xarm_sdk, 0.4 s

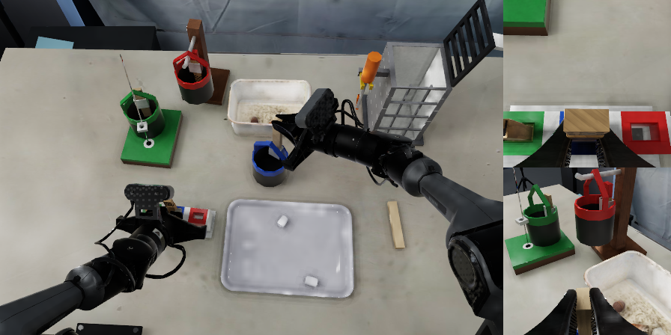R 428 -9 169, 49 80 -36, 85 -52 1, 9. L 274 196 66, 64 -5 -77, -8 -100 0, 17. Camera -3 4 850, 44 5 -90, 5 -100 -3
right.set_servo_cartesian([427.8, -9.0, 168.5, 178.9, -69.1, 59.7])
right.set_gripper_position(75)
left.set_servo_cartesian([273.7, 196.4, 65.7, 179.8, -39.6, -4.6])
left.set_gripper_position(147)

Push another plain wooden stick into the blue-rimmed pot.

right.set_servo_cartesian([424.2, -7.4, 171.6, 179.8, -69.9, 59.7])
right.set_gripper_position(0)
left.set_gripper_position(0)
